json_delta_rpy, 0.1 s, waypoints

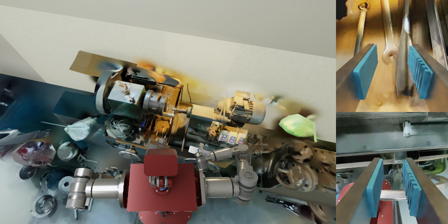R 309 -270 80, 35 -21 -91, -34 -94 9, 20. L 394 28 29, 61 -8 -79, -29 -95 -14, 33. Camera -92 -20 1406, 48 -1 -88, -1 -100 0

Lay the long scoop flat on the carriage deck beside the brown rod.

{"right": {"position": {"x": 0.1, "y": 0.9, "z": 0.2}, "rotation": {"roll": 0.2, "pitch": -0.1, "yaw": 0.1}, "grip": 0.25}, "left": {"position": {"x": -2.0, "y": -7.3, "z": 5.2}, "rotation": {"roll": -4.6, "pitch": 1.6, "yaw": -0.8}, "grip": 0.44}}
